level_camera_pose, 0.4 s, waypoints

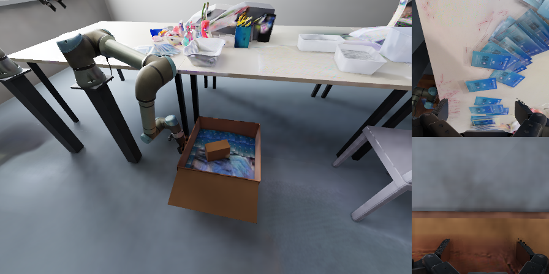R -166 980 799, 25 97 -6, 24 0 97, 87. L -969 176 1376, 57 82 -8, 14 0 99, 88. Camera 450, -2 72 69, 100 2 0
R459745450525597494524500597087 L258544594557582492514500599088

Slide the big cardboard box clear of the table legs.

R460744449525597494524500597088 L258544594557582492514500599087
